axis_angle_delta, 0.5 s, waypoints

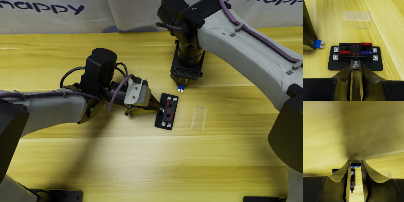R 339 -54 18, 0 -3 -100, -22 -98 3, 18. L 257 11 23, -19 -95 -22, -98 20 1, 10. Camera 138 16 605, 23 3 -97, 3 -100 -2

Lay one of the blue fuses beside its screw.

right position: 0.1 0.5 -0.1; rotation: 0.70 -0.70 0.14 1.6; gripper: 0.0
left position: 0.0 0.4 -1.2; rotation: 0.70 0.49 0.52 3.8; gripper: 0.0
